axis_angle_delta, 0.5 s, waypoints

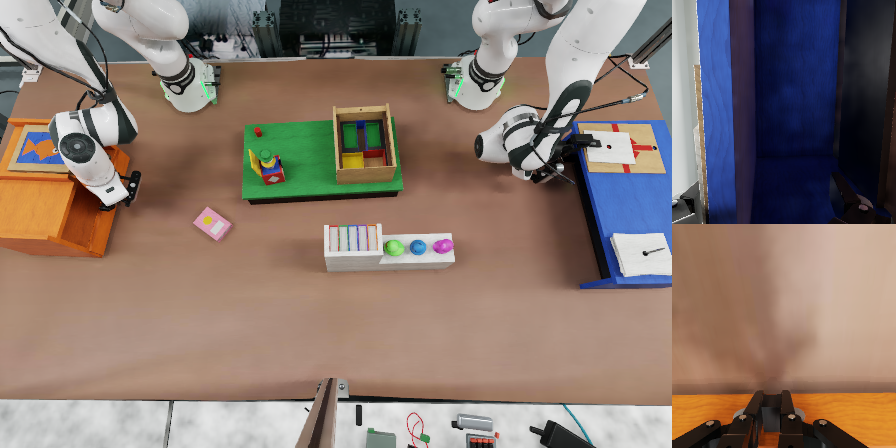R 433 -693 50, -1 -34 -94, 100 -4 0, 17. L 316 782 133, -1 99 -15, 1 -15 -99, 89. Camera 853 32 1049, -32 -1 -95, 0 100 -1

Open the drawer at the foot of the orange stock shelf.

right position: 0.0 0.0 0.0; gripper: 0.0
left position: -0.5 -5.6 -1.1; rotation: -0.98 0.18 -0.09 1.9; gripper: 8.9
